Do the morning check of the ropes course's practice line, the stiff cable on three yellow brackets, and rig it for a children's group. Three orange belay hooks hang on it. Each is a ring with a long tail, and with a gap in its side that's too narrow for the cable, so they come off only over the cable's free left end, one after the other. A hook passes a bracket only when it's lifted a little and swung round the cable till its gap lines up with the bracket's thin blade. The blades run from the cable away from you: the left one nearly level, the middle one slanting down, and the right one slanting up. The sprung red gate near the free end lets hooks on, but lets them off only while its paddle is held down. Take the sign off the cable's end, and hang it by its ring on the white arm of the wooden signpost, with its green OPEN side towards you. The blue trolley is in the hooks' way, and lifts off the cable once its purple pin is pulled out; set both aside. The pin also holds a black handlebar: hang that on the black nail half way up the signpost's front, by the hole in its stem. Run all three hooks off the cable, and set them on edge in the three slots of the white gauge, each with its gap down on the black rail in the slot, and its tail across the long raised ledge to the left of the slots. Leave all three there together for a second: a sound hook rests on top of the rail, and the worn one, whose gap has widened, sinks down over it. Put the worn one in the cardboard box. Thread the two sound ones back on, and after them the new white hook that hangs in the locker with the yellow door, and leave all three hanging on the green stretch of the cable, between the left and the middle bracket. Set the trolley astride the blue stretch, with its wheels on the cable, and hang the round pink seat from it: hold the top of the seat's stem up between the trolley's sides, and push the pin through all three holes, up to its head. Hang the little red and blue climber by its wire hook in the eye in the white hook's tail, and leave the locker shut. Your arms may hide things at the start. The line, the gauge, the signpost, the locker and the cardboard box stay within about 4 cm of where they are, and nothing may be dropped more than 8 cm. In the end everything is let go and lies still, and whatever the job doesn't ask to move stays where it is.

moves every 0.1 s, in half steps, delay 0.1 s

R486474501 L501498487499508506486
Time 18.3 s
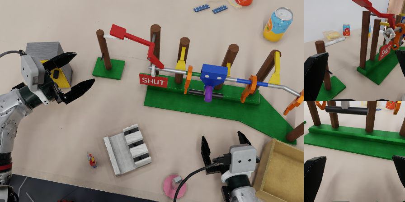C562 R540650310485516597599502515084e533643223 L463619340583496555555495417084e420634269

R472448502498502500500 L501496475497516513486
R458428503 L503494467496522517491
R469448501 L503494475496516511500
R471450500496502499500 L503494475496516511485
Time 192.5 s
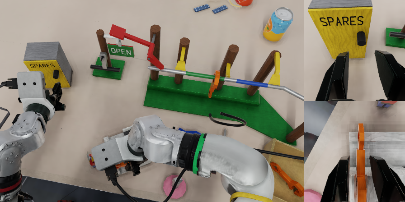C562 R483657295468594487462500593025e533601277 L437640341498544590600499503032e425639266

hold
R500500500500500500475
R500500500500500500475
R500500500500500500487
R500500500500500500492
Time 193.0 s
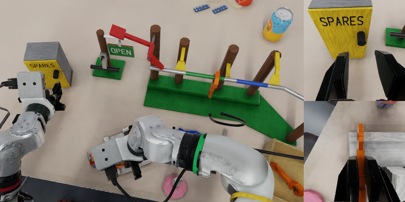C562 R483657295468594487462500593009e533601277 L437640341498544590600499503032e425639266

R500500500500500500492
R500500500500500500492
R500480500
R502460500
R501438506505496497492
R501428512510492492492
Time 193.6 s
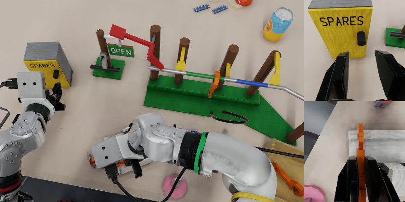C562 R484652296469594488462499592009e533597278 L437640341498544590600499503032e425639266

R500444520519484484492
R504462528524482480492
R507480533529478475492
R510486537531478475492
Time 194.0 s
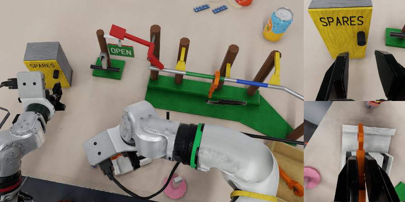C562 R484643300482598500450491586009e530589278 L437640341498544590600499503032e425639266

R509488539531478475492
R511488541531478475492
R509486541531478473492
R511486543531478473492
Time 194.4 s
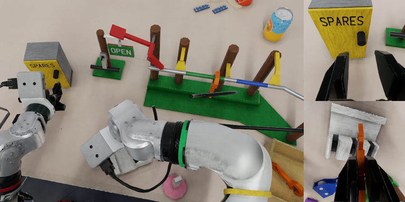C562 R485641306496599516436485575009e525585279 L437640341498544590600499503032e425639266

R509486543533478474492
R511486543533478474492
R509484543533478474492
R509484543533478474492
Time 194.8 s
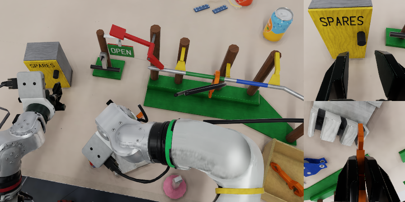C562 R486639313507594534423483562009e521582279 L437640341498544590600499503032e425639266

R509484543533478474492
R511484543533478474492
R511482543533476472492
R511482543533478472492
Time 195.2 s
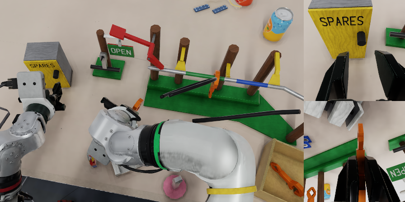C562 R486637318514585550414485549009e518580278 L437640341498544590600499503032e425639266

R509482543533478472492
R509482543533478474492
R512480545535478474492e490502500
R512480545535478474492
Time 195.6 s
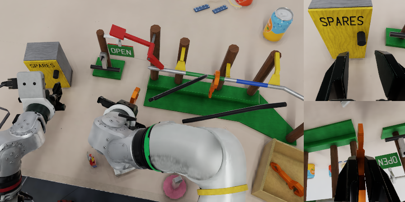C562 R487635324517573567406491534009e515579278 L437640341498544590600499503032e425639266

R511478549538480475492
R513480550538482475492
R517478558538488479492
R518478555535494484492
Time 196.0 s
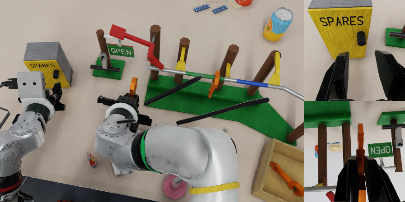C562 R487633331516556581402499520009e512581279 L437640341498544590600499503032e425639266

R517482550532498489492
R516484537525500492492
R517484531521502495492
R518484527518502496492
